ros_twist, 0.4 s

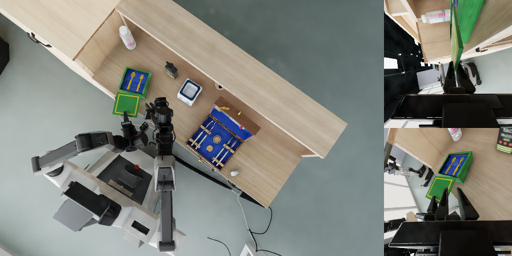R 483 71 168, 34 80 -50, 57 -60 -56, 19. L 391 164 99, 72 67 -20, -22 -6 -97, 5. Camera 355 -239 1499, 10 6 -99, 51 -86 0

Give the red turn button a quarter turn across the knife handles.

right_twist: {linear: {x: 0.000, y: 0.000, z: 0.000}, angular: {x: 0.00, y: 0.00, z: 0.00}}
right_gripper: {position: 0.019}
left_twist: {linear: {x: 0.037, y: 0.005, z: -0.011}, angular: {x: -0.02, y: 0.01, z: -0.01}}
left_gripper: {position: 0.000}
